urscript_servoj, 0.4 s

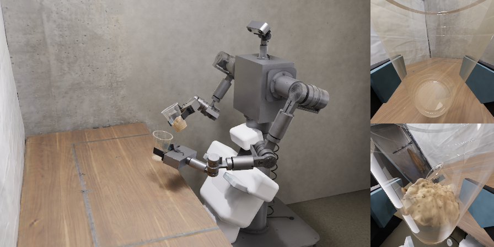R joints 121 -83 30 103 -3 -33 -114, 448 -40 249, 65 76 -11, 60 -59 -53, 75. L joints -108 -101 101 -68 -100 40 109, 567 81 159, 60 -78 16, -78 -62 -8, 76. Camera 1027 1679 890, -32 -88 -34, -94 34 0
servoj([2.1147, -1.4429, 0.5200, 1.8048, -0.0563, -0.5705, -1.9915]) # right
rq_move(21) # right
servoj([-1.8893, -1.7669, 1.7599, -1.1934, -1.7376, 0.6939, 1.8938]) # left
rq_move(18) # left

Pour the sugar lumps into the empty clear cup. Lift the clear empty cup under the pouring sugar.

servoj([2.1511, -1.6882, 0.5046, 1.6256, 0.0679, -0.4954, -1.9004]) # right
rq_move(29) # right
servoj([-1.9212, -1.8644, 1.7098, -1.1106, -1.7896, 0.7557, 2.0688]) # left
rq_move(26) # left
